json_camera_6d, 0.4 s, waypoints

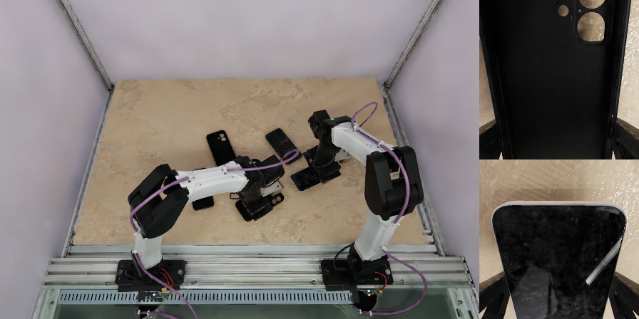R 263 45 1018, 2 53 85, 43 76 -49, 71. L 44 145 969, 11 46 88, 53 73 -44, 76. Camera 950, -1 -50 -87
{"right": {"position": [0.263, 0.045, 1.018], "rotation": [0.903, -0.373, 0.213, 0.429, 0.759, -0.489], "gripper": 0.071}, "left": {"position": [0.044, 0.145, 0.969], "rotation": [0.842, -0.515, 0.164, 0.529, 0.726, -0.439], "gripper": 0.076}}

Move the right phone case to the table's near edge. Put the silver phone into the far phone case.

{"right": {"position": [0.324, 0.017, 1.012], "rotation": [0.656, -0.654, 0.377, 0.755, 0.562, -0.337], "gripper": 0.030}, "left": {"position": [0.101, 0.138, 0.940], "rotation": [0.569, -0.781, 0.258, 0.816, 0.496, -0.295], "gripper": 0.066}}
